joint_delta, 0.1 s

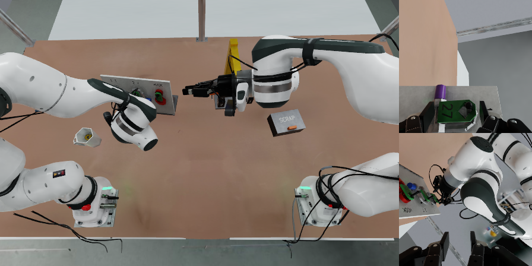R joints 31 -4 24 -129 121 144 88, 324 67 378, 6 97 -24, -73 20 65, 34. L joints 17 18 -64 -155 98 85 117, 435 437 175, 77 62 -16, 21 -2 98, 66. Camera -53 19 935, 36 1 -93, -1 -100 -1

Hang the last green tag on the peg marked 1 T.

R500500500500500500500501 L493500491499484494497501
